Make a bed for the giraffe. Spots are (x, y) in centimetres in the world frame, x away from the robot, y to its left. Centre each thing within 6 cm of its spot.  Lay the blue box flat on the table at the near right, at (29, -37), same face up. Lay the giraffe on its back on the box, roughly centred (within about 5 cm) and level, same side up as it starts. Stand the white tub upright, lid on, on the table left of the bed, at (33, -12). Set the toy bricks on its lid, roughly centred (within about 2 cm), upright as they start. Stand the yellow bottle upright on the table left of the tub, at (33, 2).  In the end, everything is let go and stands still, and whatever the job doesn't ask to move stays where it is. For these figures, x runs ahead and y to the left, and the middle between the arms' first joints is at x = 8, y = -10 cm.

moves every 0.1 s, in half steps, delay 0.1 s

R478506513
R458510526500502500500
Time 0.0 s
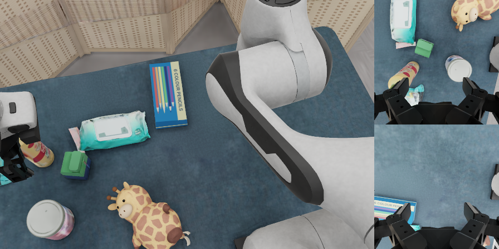C567 R534678339503600501531500405085e566594225 L414679305501600498528498404085e446595192

R419538549500504500500
R383564566498508501500
R359590579495510503500
R349606584491512502500
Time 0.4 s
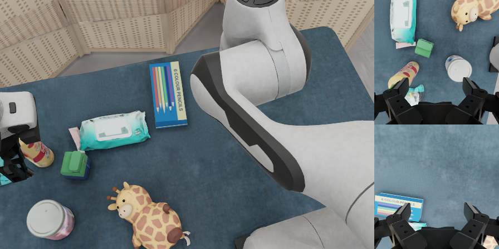C567 R522683346502600504530503405085e562590236 L414679305501600498528498404085e446595192

R348614590491514502500
R349616592491516502500
R349616594491516504500
R351616593493516504500
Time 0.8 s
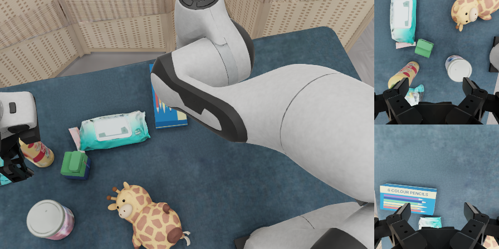C567 R504696356502600503525502403085e553586257 L414679305501600498528498404085e446595192

R353618593493514502500
R356622596496514501500
R359624593496512499500
R362626592498512499500
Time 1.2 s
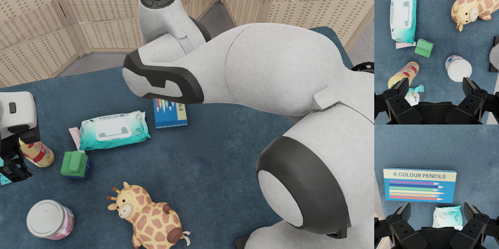C567 R481713369500600501518501402085e542592284 L414679305501600498528498404085e446595192

R386614577498510499500
R410602565499508498500
R446570548499506498500
R470540534
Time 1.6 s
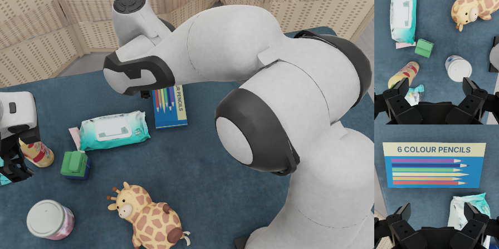C567 R468726376499600499515499401085e533600299 L414679305501600498528498404085e446595192

R488518524
R496508515
R497504510
R498506506
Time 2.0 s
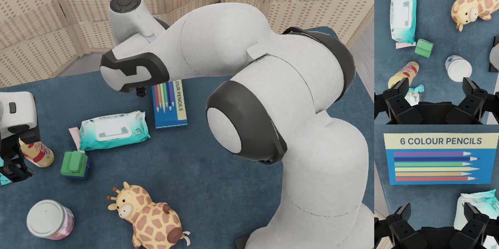C567 R465729379499600499514499401085e531604303 L414679305501600498528498404085e446595192

R499508504
R499508502
R499506502
hold
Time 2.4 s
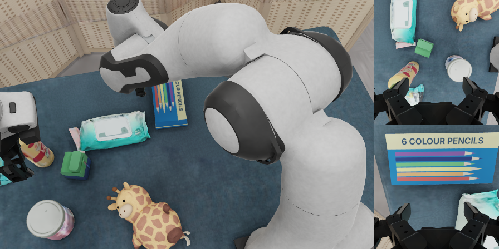C567 R465730379500600500513500401085e530604304 L414679305501600498528498404085e446595192

hold
hold
hold
hold
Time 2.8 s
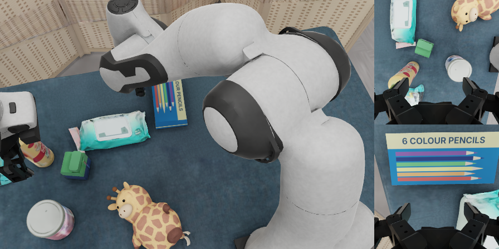C567 R465730380500600500513500401085e530605304 L414679305501600498528498404085e446595192

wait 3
R501528496
R500558494
R500590494
R497612497
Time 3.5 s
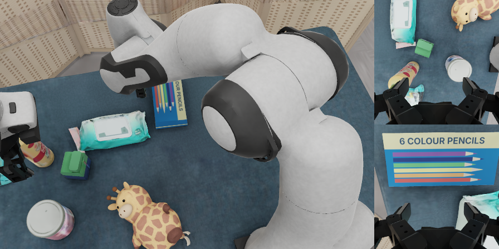C567 R465733379501600499513499401085e529606305 L414679305501600498528498404085e446595192

R518602503
R537584508
R554548514503512503500
R562520516506520502500
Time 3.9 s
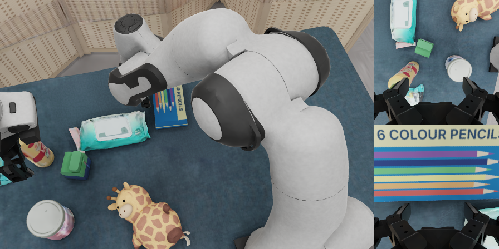C567 R468748379502600498512498401085e527612311 L414679305501600498528498404085e446595192

R569502514506530502500
R577496508504536501500
R589492499503542503500
R597490493501546502500
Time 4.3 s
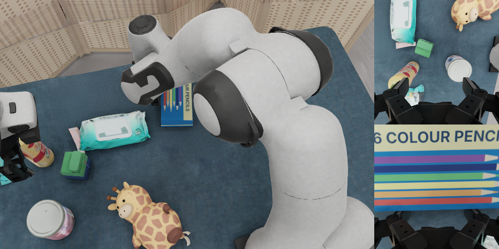C567 R478751382504600499499499400085e528612312 L414679305501600498528498404085e446595192

R608488481501552502500
R614486474501558502500
R622486460501564502500
R628486447501570502500
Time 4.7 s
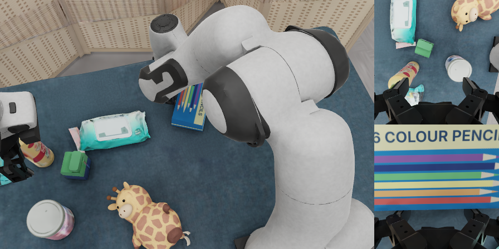C567 R493751383507600498474500404085e532609310 L414679305501600498528498404085e446595192

R632486430499574502500
R632486417499578502500
R626486401499578502500
R618484389499578502500
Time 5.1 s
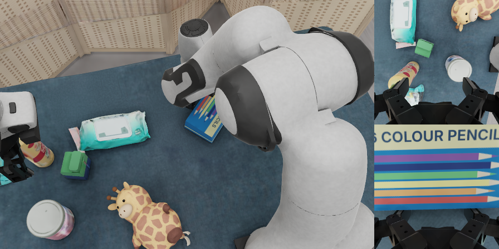C567 R513751376508600495441501419085e536604306 L414679305501600498528498404085e446595192

R605484379499572502500
R592484371501568502500
R575484373501560504500
R562484374501552504500
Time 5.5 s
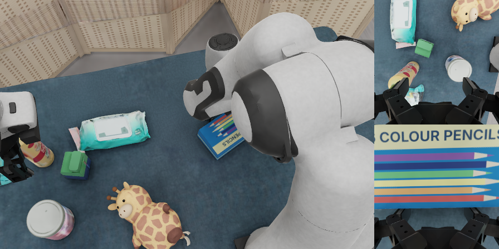C567 R529751362508599490417501445085e541598299 L414679305501600498528498404085e446595192

R548484382501544504500
R537484390503538505500
R529486398503534505500
R523488405503530505500
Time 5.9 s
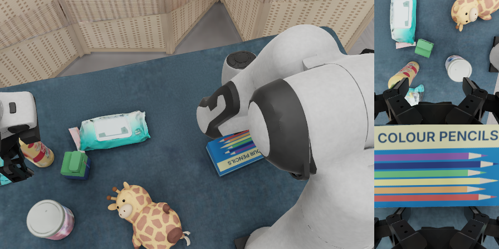C567 R537751346507599486407501463085e545594292 L414679305501600498528498404085e446595192

R519488414503524505500
R514488423503520505500
R510490432503518505500
R508490440505516505500
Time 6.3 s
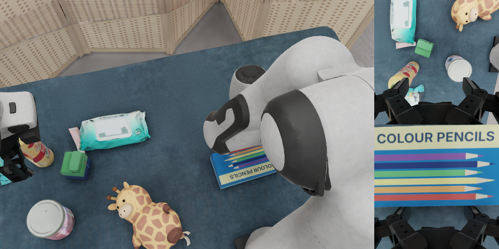C567 R540750336506599484404501473085e548591287 L414679305501600498528498404085e446595192

R504490455505512503500
R502492469505508503500
R499492479505506503500
R500494485505504503500
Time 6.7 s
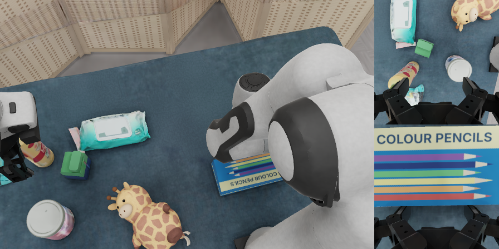C567 R541750331505599484403501477085e550590284 L414679305501600498528498404085e446595192

R499494487505504503500
R499494487505504503500
R499494487
R499496489
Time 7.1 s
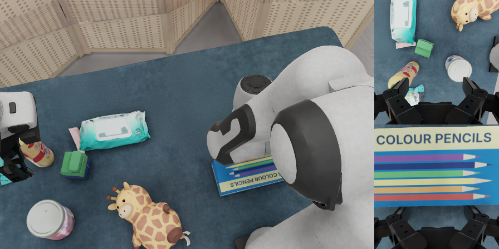C567 R541750330504599486402501478085e550590283 L414679305501600498528498404085e446595192

R497496495
R498498499
hold
hold
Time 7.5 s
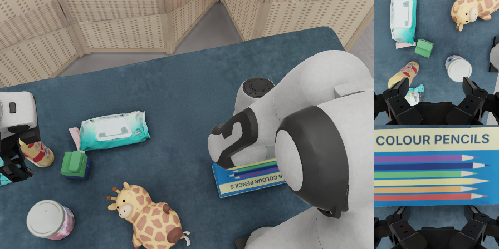C567 R541749329503599487402500479085e551589281 L414679305501600498528498404085e446595192

hold
hold
hold
hold
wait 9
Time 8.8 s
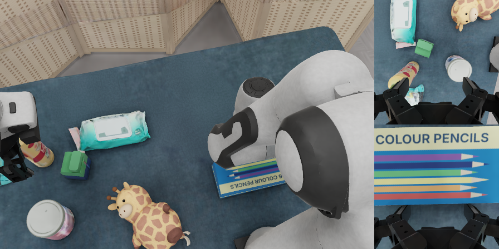C567 R541749329503599487402500479085e551589281 L414679305501600498528498404085e446595192

hold
hold
hold
hold
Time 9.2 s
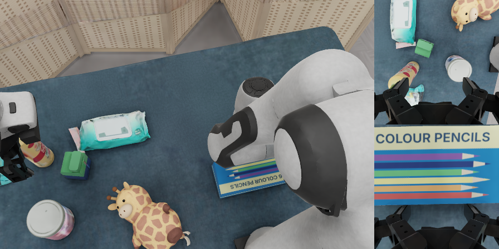C567 R541749329503599486402500479085e551589281 L414679305501600498528498404085e446595192

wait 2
R497472512 L520504493501506498500
R494446523 L543508487499514498500
R499420527 L581532474497530495500
R505402522 L616556460496544491500
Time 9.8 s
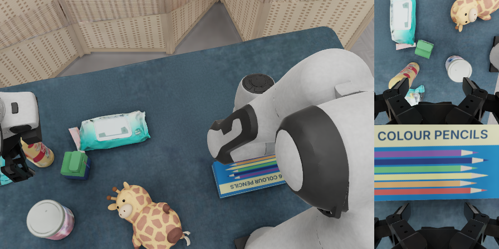C567 R540747331503599486402500479085e552589279 L416679305501600498525498403085e446595191

R537398531504496499500 L636580447493560488500
R568398541506496500500 L644594441491570485500
R603400556508492500500 L642600442491576485500
R627404569508490500500 L639604446491580485500
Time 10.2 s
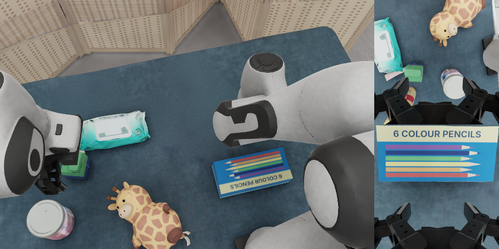C567 R546733339502599487403499476085e559586268 L438691298505600492491492401085e440596188

R637406576509486498500 L636606449491580487500
R641410579509484498500 L633610452489578489500
R639414578509482498500 L627612457486572490500
R638418580509482498500 L622616460486566492500
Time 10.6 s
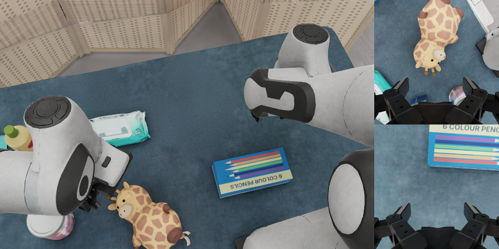C567 R563722350500600492404498471085e563586263 L456703291506599487458490410085e434595191

R640422581507482498500 L597606468487552494500
R640426581505482497500 L575594476488540497500
R638436582503484497500 L543566487490524497500
R633446585502486499500 L522542494493514496500
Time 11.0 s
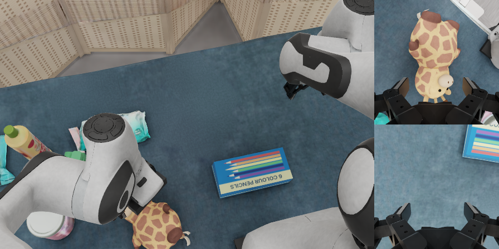C567 R583709363499600499407499462085e565586264 L470716286503598481436487424085e433590203

R609468572501490498500 L513522499495506497500
R590488559497494497500 L512510503
R555502535495496497500 L512506503
R531506516494498498500 L510506503
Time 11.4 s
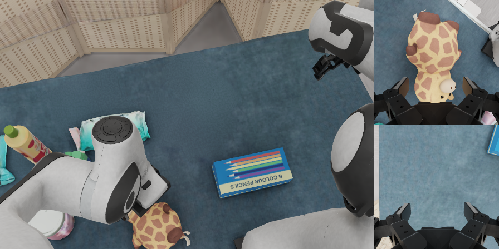C567 R598704374499600502409500458085e565587271 L471719286502598479434486427085e434589208

R514504504 L508506500
R509500498 L506506500
R505496495 L504504499
R506494493
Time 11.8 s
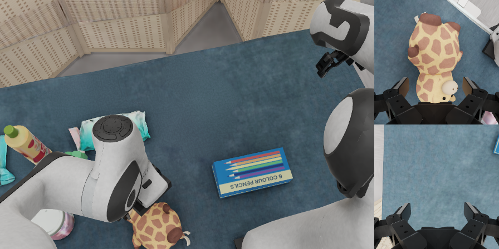C567 R600705376500600501410501456085e564588276 L471720286504598478433486427085e435588209

R506496493
R505498495
hold
hold
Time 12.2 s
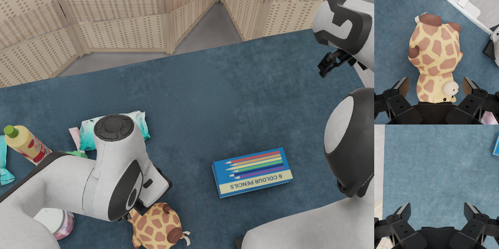C567 R602704375500600500410500457085e564588276 L472720286504597478433486427085e435588210

R496500501
R496500501
hold
hold
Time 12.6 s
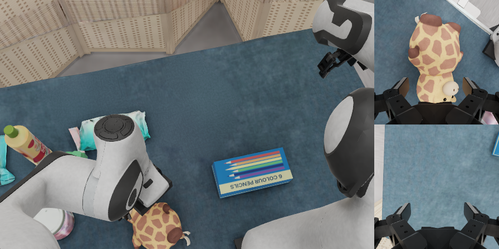C567 R601704375500600500410500457085e564588276 L472720286504597478433486428085e435588211

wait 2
L497524497
L495550495
L492574490
L490590485
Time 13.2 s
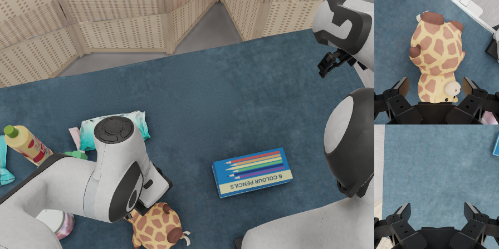C567 R601704375500600500410500457085e564588276 L472723287504598480433487427085e436588212

L490594483
L491590485
L493578488
L494566490
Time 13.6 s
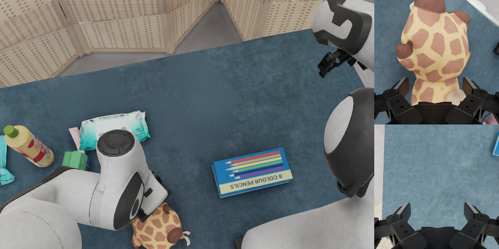C567 R601704375500600500410500457085e564588276 L471734285504598480433487427085e439587223

L496544493
L497528495
L499516498
L501508498
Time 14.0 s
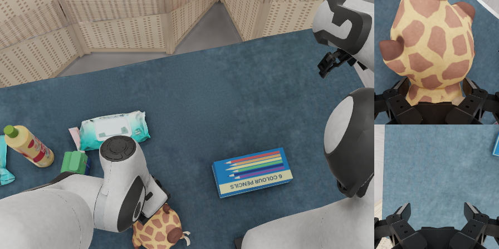C567 R601704375500600500410500457085e564588276 L470740284503598478433486427085e442587231

L501506498
L501506498
L501506498500500500460
L500506500500500500460
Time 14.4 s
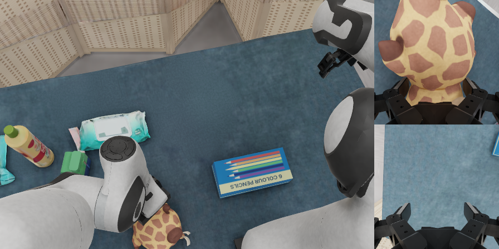C567 R601704375500600500410500457085e564588276 L470741284504598478433486427083e442587231

L500504500500500500460
L499504498498500499460
L499504498498500499460
L499504498498500499460
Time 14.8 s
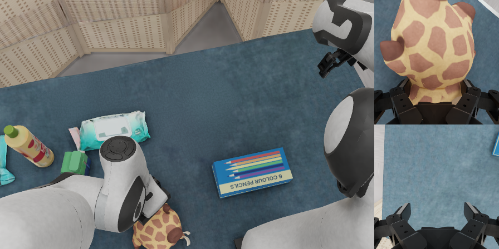C567 R601704375500600500410500457085e564588276 L470741284504598479433487427073e442587231

L499504498
L499504498
L499504498
L499504498
L499504498
L499504498
L499504498
L499504498
L499504498
L499504498
L499504498
L499504498
L501478498500498500490
L502452499500496500490
L528426510500484500490
L553406518500472500490
L594398535499454502490
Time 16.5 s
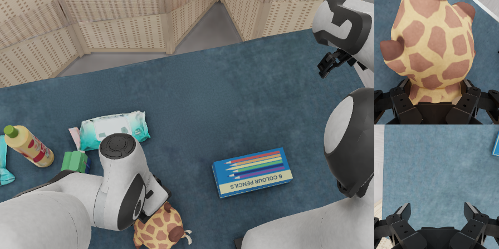C567 R601704375500600500410500457085e564588276 L472737285505598478435487425073e441587228

L623400545499440502490
L644412551498430501490
L654426553495422503490
L655440556493418502490
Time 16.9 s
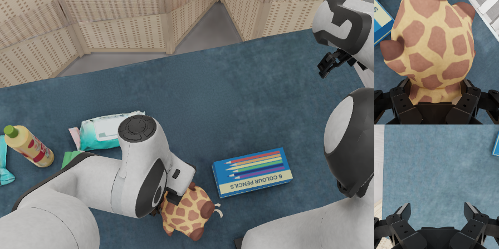C567 R601704375500600500410500457085e564588276 L493723294513598484463490408073e442587224

L658454559491414502490
L661468563491416502490
L663476570494416500490
L660492574494424500490
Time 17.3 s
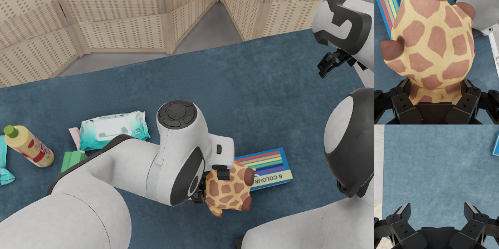C567 R601704375500600500410500457085e564588276 L514716300518598488497488401073e446588230

L654504576495432503490
L617524564495448503490
L588540552497460503490
L548534538498474501490
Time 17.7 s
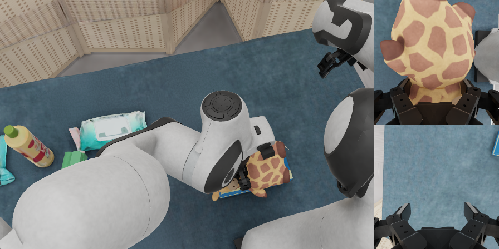C567 R601704375500600500410500457085e564588276 L535717308522597493528487405073e452590243

L522518527499484502490
L506500522501490502490
L499488518503494503490
L497482518503494503490
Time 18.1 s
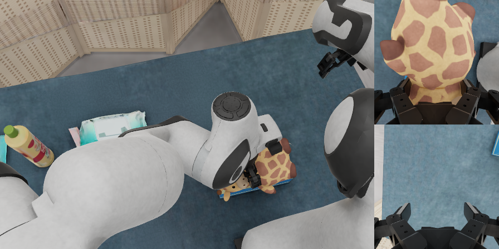C567 R601704375500600500410500457085e564588276 L540722309523597492534484407073e456593251

L495484517503496505490
L494486515503496505490
L492490508
L491494502
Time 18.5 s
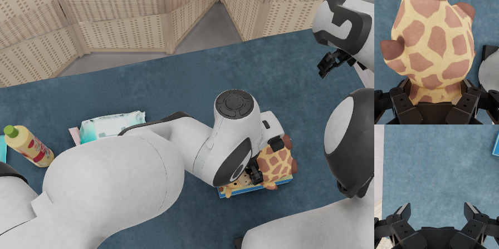C567 R601704375500600500410500457085e564588276 L540721312522597494536486408073e456593251

L490496497
L493496496
L495496497
L497496497
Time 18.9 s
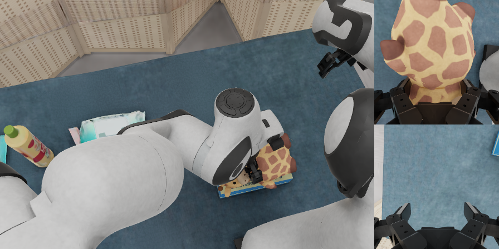C567 R601704375500600500410500457085e564588276 L540721312521598494537486408073e456593251

L498496499
hold
hold
hold
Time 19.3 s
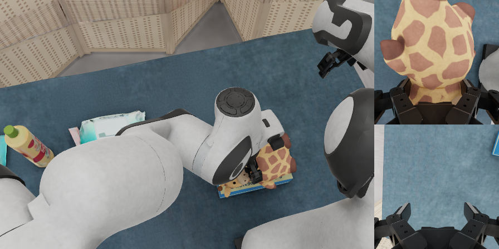C567 R601704375500600500410500457085e564588276 L539720312521598494536486408073e455593251

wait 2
L501522498
L501542498
L501550498
L502556501
L507544504
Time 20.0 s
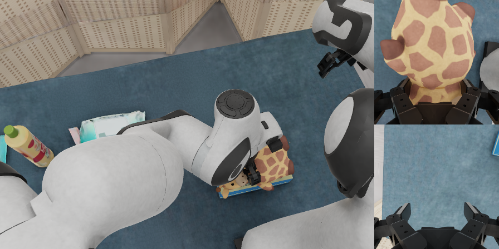C567 R601704375500600500410500457085e564588276 L538723311520598493536486408073e456593252

L509532506
L511522507
L511516507
L511514507503500495514
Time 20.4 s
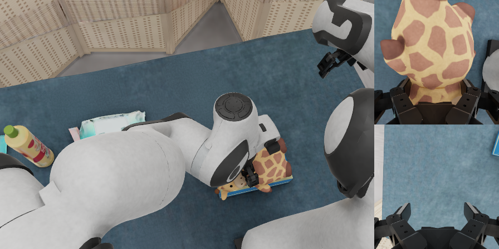C567 R601704375500600500410500457085e564588276 L538726311519598492536486408073e457595254

L507514504503500497512
L506512500501500498512
L503508497501500498506
L503504497
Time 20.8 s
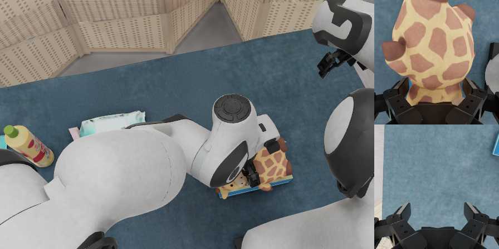C567 R601704375500600500410500457085e564588276 L539727312521598494537486408085e457595255

hold
hold
hold
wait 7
L498484499
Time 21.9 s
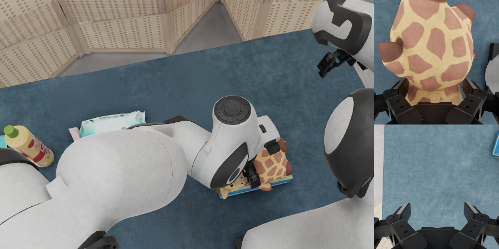C567 R601704375500600500410500457085e564588276 L539728312521597494537486408085e457595255

L498470499
L498452499
L498434499
L497404497
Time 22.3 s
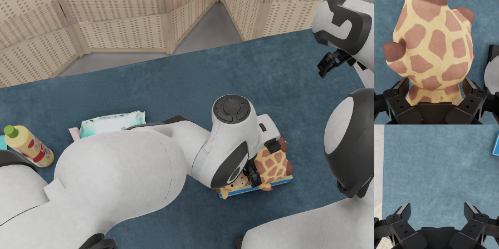C567 R601704375500600500410500457085e564588276 L540726312522597494537486408085e457595254

L495380495
L483386493499506502500
L470402490499508502500
L424434484499518502500
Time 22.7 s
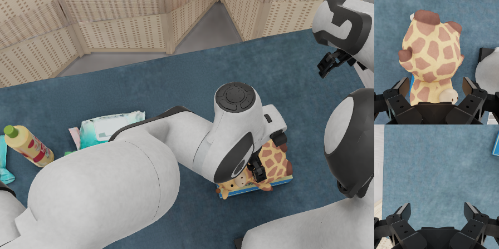C567 R601704375500600500410500457085e564588276 L540713312523597495537486408085e453591246

L380460478501524502500
L335480473503534503500
L310488466504540501500
L300490459506546500500
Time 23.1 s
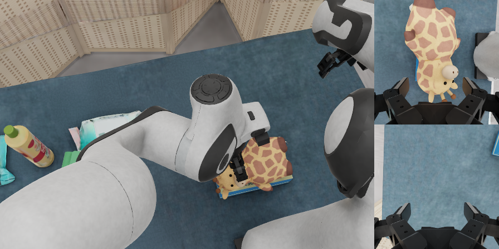C567 R601704375500600500410500457085e564588276 L527708311523597493524487404085e448588235

L299490455507550498500
L302490452507556496500
L307492449505558495500
L312494450506560493500
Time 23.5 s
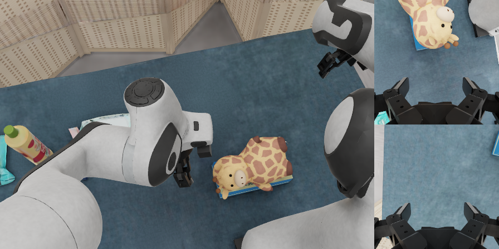C567 R601704375500600500410500457085e564588276 L498708307523597490499490401085e440587222

L312496450506562493500
L312500452505564495500
L312502452503564495500
L313504455502564494500
